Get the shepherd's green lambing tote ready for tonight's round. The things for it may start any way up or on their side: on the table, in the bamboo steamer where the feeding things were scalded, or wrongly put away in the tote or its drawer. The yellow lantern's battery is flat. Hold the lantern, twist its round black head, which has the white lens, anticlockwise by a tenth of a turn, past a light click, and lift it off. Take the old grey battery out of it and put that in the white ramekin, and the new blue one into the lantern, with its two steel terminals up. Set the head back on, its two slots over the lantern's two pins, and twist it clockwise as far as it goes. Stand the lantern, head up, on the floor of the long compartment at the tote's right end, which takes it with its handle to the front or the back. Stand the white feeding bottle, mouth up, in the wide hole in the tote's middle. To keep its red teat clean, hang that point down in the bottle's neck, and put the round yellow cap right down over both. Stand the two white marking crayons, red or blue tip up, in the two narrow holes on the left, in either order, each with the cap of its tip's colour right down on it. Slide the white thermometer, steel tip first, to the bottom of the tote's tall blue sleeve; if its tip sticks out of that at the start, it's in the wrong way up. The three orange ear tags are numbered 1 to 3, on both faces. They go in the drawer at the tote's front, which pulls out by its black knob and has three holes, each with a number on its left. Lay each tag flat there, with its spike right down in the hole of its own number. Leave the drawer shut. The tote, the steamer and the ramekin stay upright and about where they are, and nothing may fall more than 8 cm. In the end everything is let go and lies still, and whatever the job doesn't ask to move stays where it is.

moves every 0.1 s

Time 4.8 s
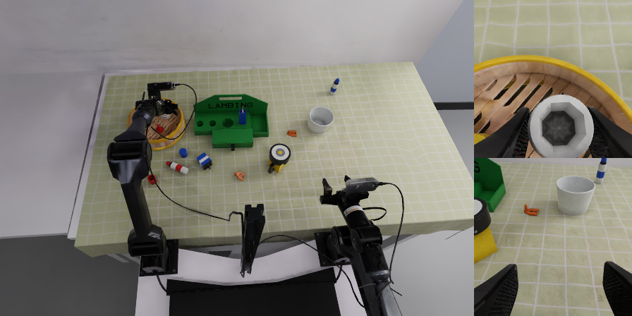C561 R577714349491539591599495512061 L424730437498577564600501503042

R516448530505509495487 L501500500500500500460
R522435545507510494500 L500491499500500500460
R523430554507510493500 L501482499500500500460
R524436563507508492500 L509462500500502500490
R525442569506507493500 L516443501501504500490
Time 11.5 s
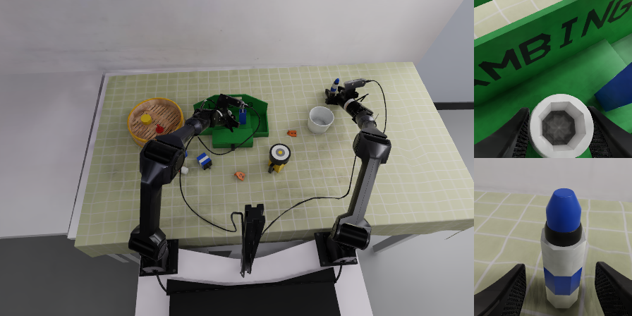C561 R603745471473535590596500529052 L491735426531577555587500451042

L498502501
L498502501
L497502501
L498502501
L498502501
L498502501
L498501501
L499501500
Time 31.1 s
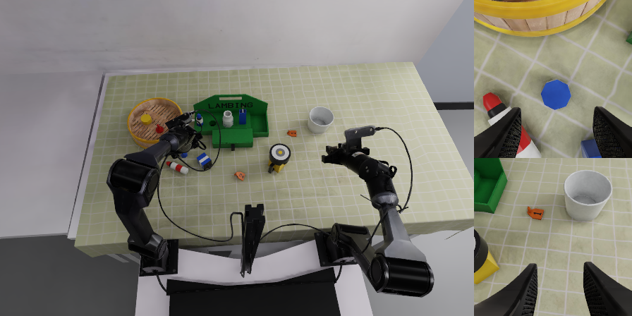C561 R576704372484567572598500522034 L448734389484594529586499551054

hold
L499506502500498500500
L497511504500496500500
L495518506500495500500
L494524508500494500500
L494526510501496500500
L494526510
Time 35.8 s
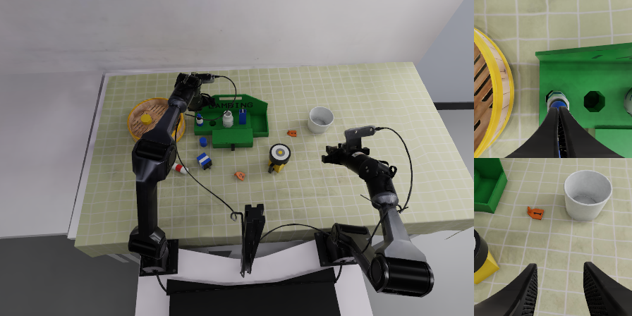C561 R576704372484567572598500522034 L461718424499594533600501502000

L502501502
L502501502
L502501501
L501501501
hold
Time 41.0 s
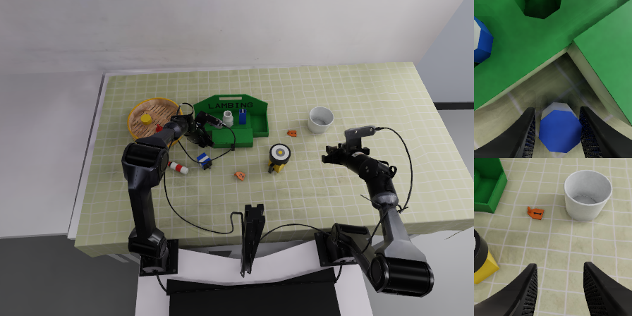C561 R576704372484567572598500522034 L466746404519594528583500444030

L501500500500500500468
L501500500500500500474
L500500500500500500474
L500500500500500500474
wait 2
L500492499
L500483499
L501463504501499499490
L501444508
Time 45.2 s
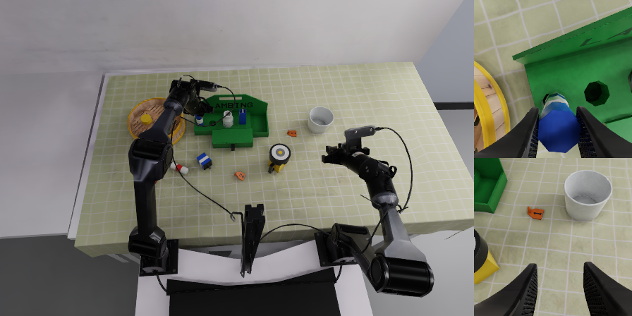C561 R576704372484567572598500522034 L462725424508594532597500476027

L501512502
L501512502
L501509502
L501507501
L501505501
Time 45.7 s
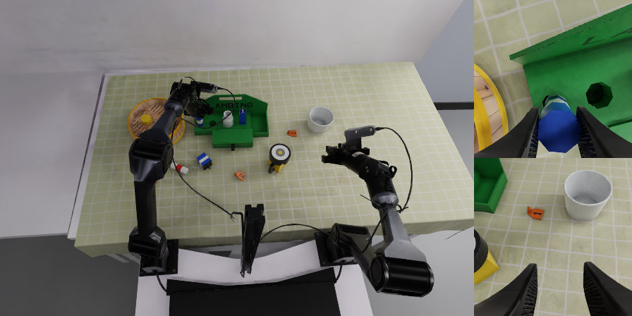C561 R576704372484567572598500522034 L462727424508594532597500476027

L501504501
L501504501
L501504501
L501503501
L500502501
hold
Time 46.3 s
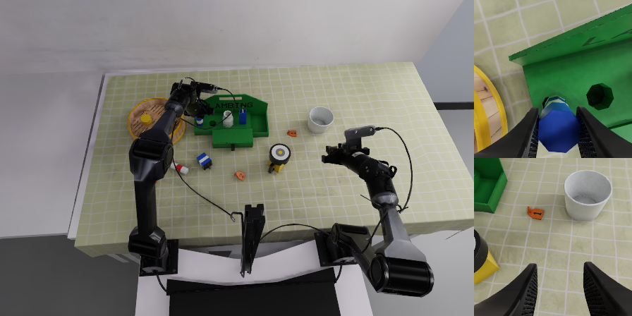C561 R576704372484567572598500522034 L462728424508594533597500476027

hold
L500501500500501500526
L500502500500500500526
L500501500500500500522
L500500500500500500505
hold
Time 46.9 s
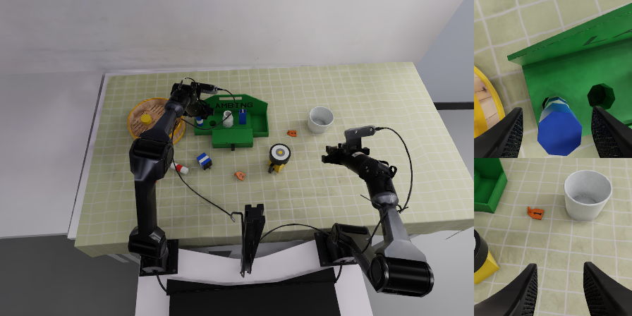C561 R576704372484567572598500522034 L462729424508594532597500476052

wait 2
L499491497
L499483494
L495468486499498499500
L491454478498495498500
L479471467491481494500
L469494459486468490500
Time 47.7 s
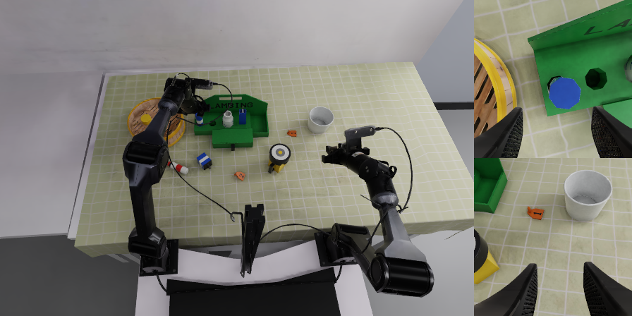C561 R576704372484567572598500522034 L458719418508595530599497485052

L464517453481458488500
L464527450479454487500
L469526449479453488500
L472523448480453489500
L476520446480453491500
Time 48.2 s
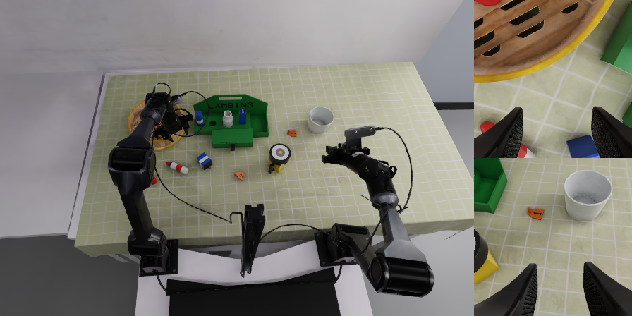C561 R576704372484567572598500522034 L443729398509599509587487548052

L479519445480453492500
L485515450483458493500
L489512456485463494500
L494506468489474496500
L497502478492482497500
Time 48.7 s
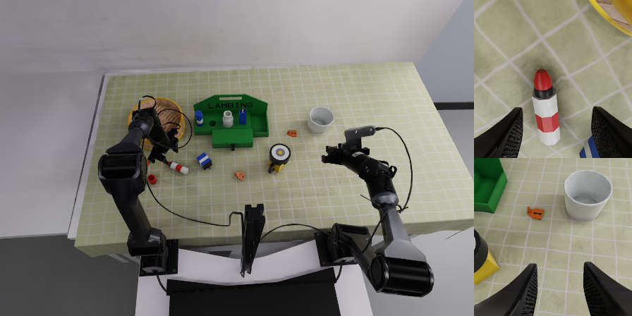C561 R576704372484567572598500522034 L436736381515599495551497586052

L500499487496490498500
L502497492497495499500
L503497494498497499500
L503497496
L502497496
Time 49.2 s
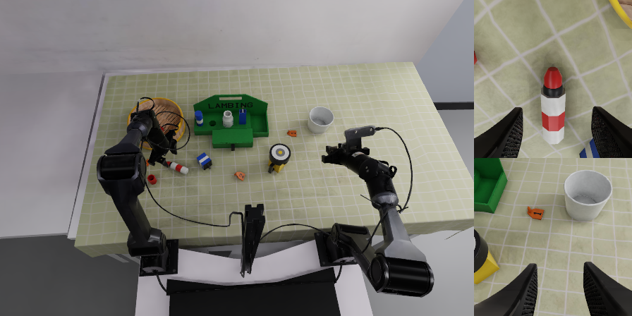C561 R576704372484567572598500522034 L436736380516599494546498589052

L502496496
L502497496
L502498497
L501499498
hold
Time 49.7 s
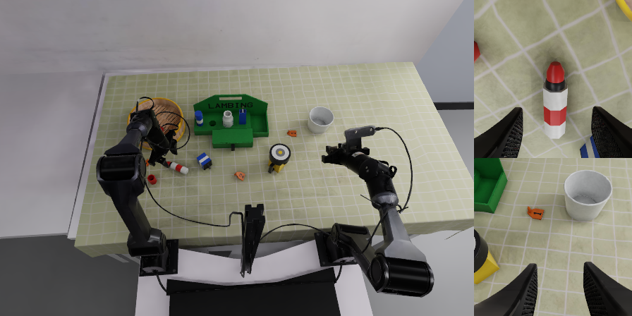C561 R576704372484567572598500522034 L436736379517598493545499589052

hold
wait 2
L502506500
L503512499
L503519500
L504524501
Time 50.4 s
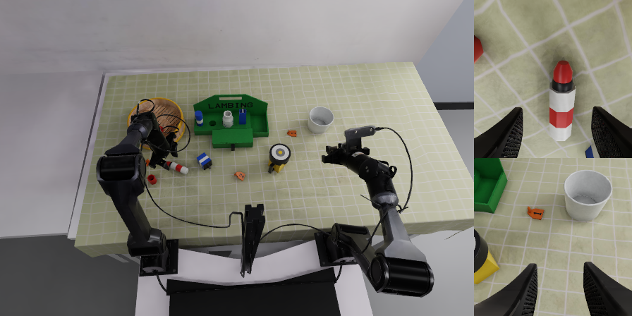C561 R576704372484567572598500522034 L436738377517598492544500590052

L505527502
L505527502
L505524503
L504520503
L503514503
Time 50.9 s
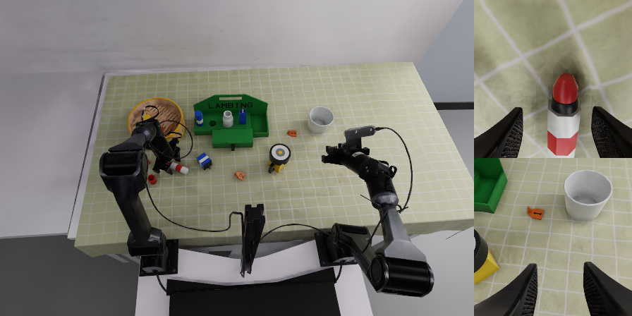C561 R576704372484567572598500522034 L438746377517598492543500590052

L502509503
L502506503
L502506503
L502506502
L502506503
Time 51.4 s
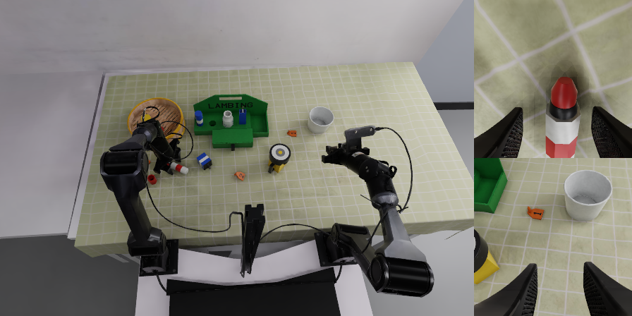C561 R576704372484567572598500522034 L438747377517598493543499590052

L501504502
L501502501
hold
hold
hold
hold
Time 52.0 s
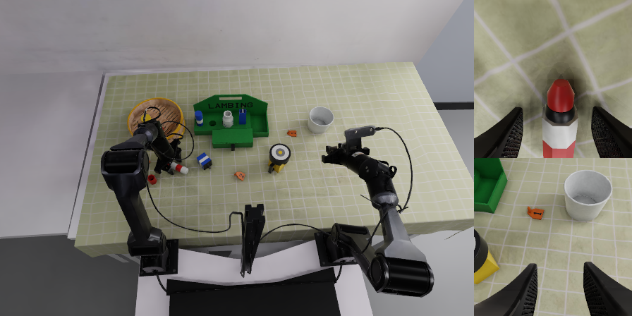C561 R576704372484567572598500522034 L438748378517598493544499590052

L500500500500501500460
L500500500500501500460
L500500500500501500461
L500500500500500500477
L500500500500500500477
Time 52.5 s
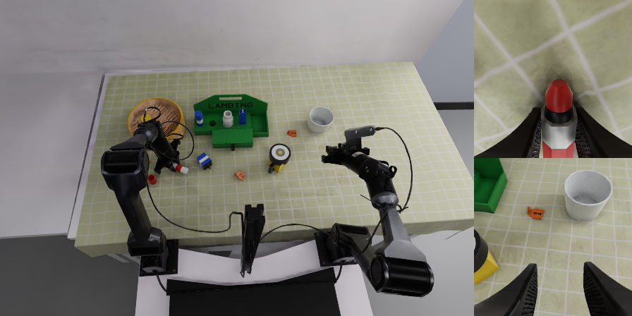C561 R576704372484567572598500522034 L438748378517598493545499589024

L500500500500500500477
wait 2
L500491500
L499483500
L507467507506504498490
L514453513511508497490
L530453526523517495490
L543459536532524493490
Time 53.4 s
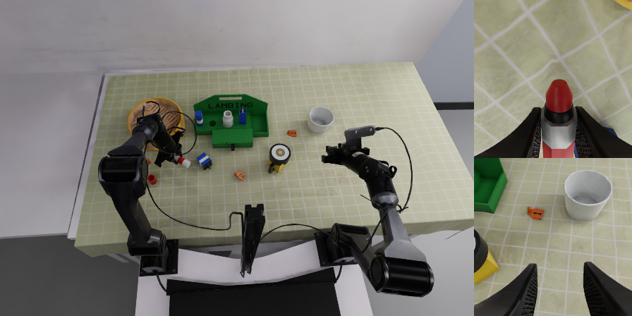C561 R576704372484567572598500522034 L444737382520598504555486583024

L550462542539528494490
L550462545544528496490
L546456542546526500490
L543451541548523503490
L538453546548519508490
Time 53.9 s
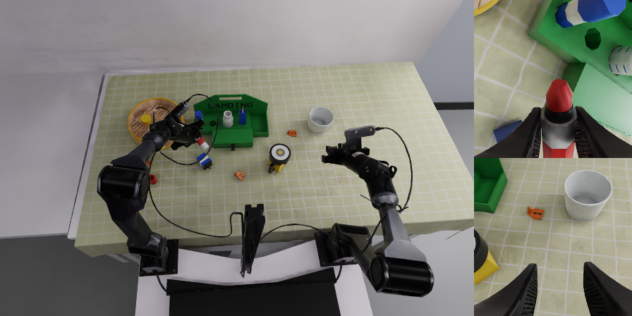C561 R576704372484567572598500522034 L464723399531582548578449536024

L534458553548516513490
L527471558546510520490
L521484560543505526490
L513496553538499532490
L506499546535495537490
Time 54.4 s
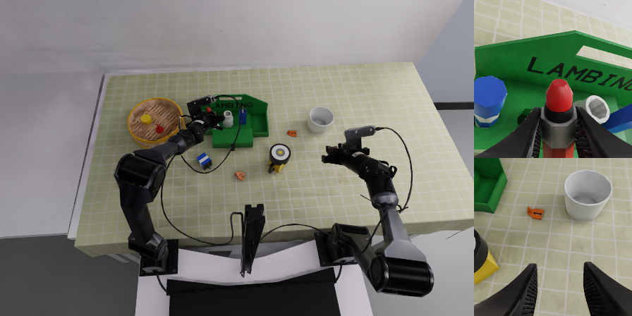C561 R576704372484567572598500522034 L475719420519554582595470498024

L498503532528492534490
L494506522522491530490
L495507513514494518490
L496506508508496509490
L498500506505498502490
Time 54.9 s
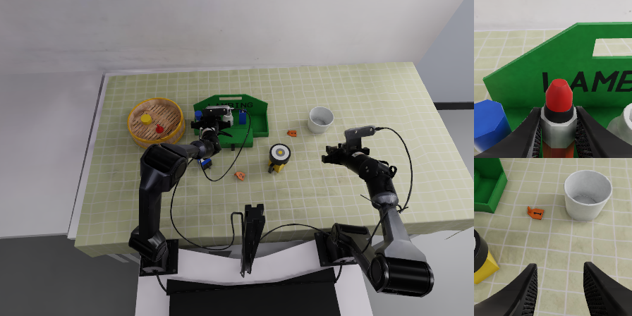C561 R576704372484567572598500522034 L474726426498540592600503501024

L499494505504499500490
L500490504504500499490
L501490504503500499490
L501491504503500499490
L500491504503500499490
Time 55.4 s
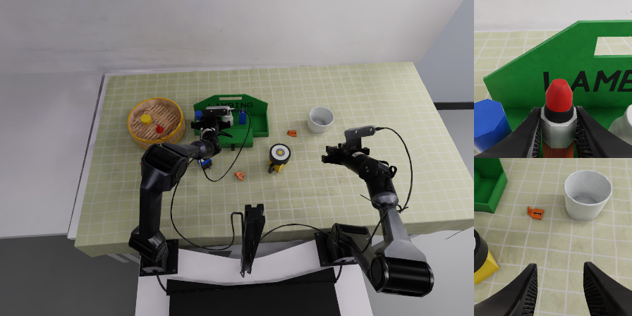C561 R576704372484567572598500522034 L474727426497539592600503501024

L500491503503500499490
L500493503
L499494502
L499496501
L499498501
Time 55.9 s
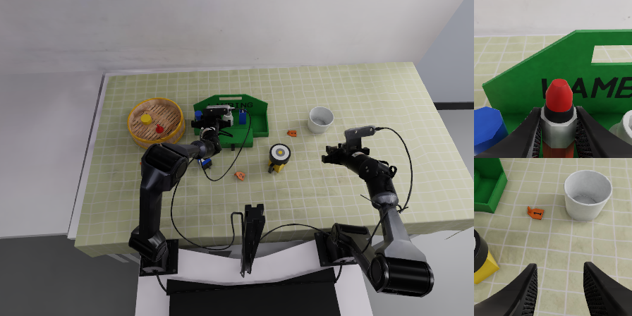C561 R576704372484567572598500522034 L474725427498537593600503501024

L499498501
L499498500
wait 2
L499501501
L498503502
L499506502
L499509501
L499510500
L499513499
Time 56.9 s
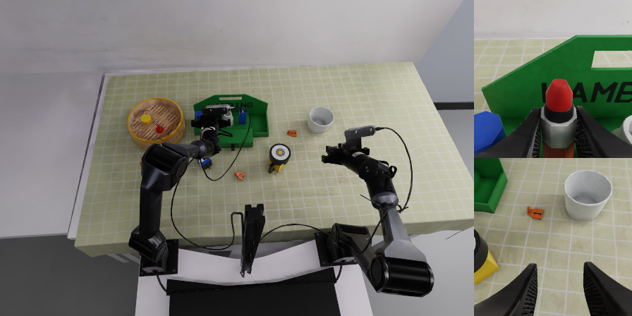C561 R576704372484567572598500522034 L474725427498536593600502501024

L499515498
L499515498
L499515499
L498514500499500501490
L498511502
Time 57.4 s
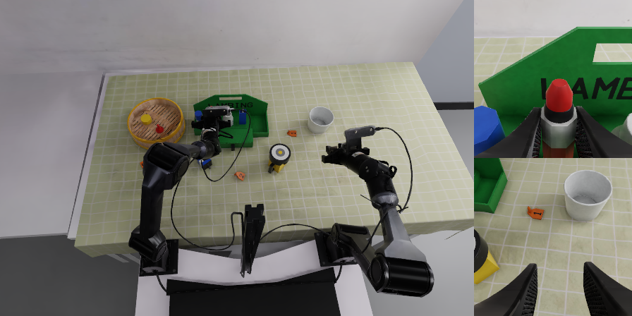C561 R576704372484567572598500522034 L474727428498535594600502501024

L499509503
L500508499503500501490
L502508496508500500490
L501508495508500500490
L500508494509500500490
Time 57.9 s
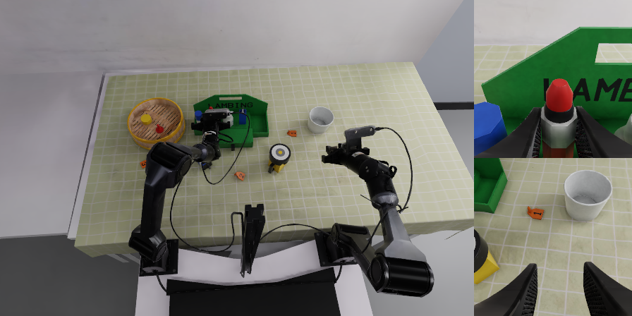C561 R576704372484567572598500522034 L474727427498527596600501502024

L500509493510500500490
L501511495509500500490
L501514497507500500490
L501513498503500501490
L500511499
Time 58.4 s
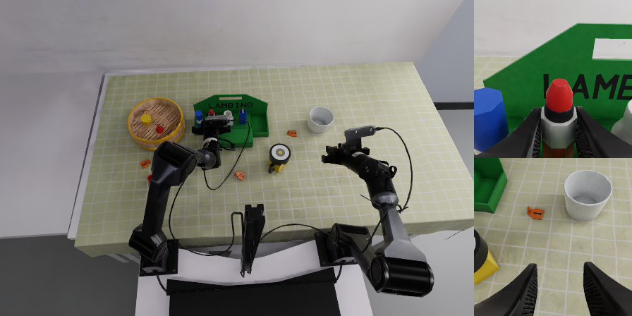C561 R576704372484567572598500522034 L474728426498517599600501502024

L500509499
L500509499
L500509499
L500509499
L499509500
L499509499
L500509499
L500503499
L500497499
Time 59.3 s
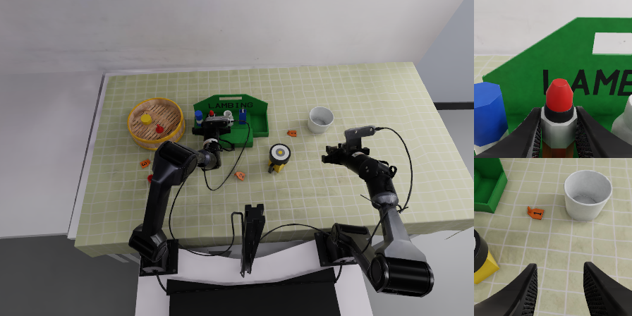C561 R576704372484567572598500522034 L474729426498517599600501502024

L499488499
L499482499
L498484500497500500490
L498488500495500500490
L498494501493499500490
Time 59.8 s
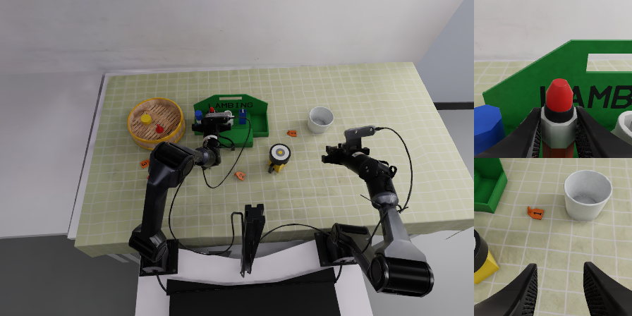C561 R576704372484567572598500522034 L475724426499518598600501501024

L498497501491499501490
L497498501491499501490
L497497501491499501490
L498497501491500500490
L499497501491500500490
